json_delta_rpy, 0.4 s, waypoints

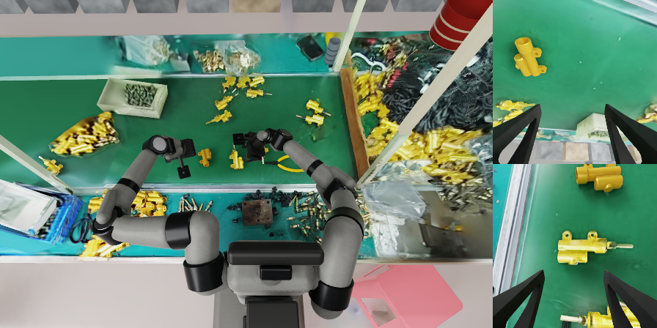R 514 72 84, -7 53 -85, 99 15 1, 67. L 484 330 137, 36 12 -93, -30 95 0, 72. Camera -114 44 1196, 46 2 -89, 2 -100 -1

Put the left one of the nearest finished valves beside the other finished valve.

{"right": {"position": {"x": -2.8, "y": -1.8, "z": -2.4}, "rotation": {"roll": -0.8, "pitch": 1.0, "yaw": -0.5}, "grip": 0.75}, "left": {"position": {"x": 0.3, "y": 0.2, "z": -0.1}, "rotation": {"roll": 0.0, "pitch": 0.6, "yaw": -0.2}, "grip": 0.81}}
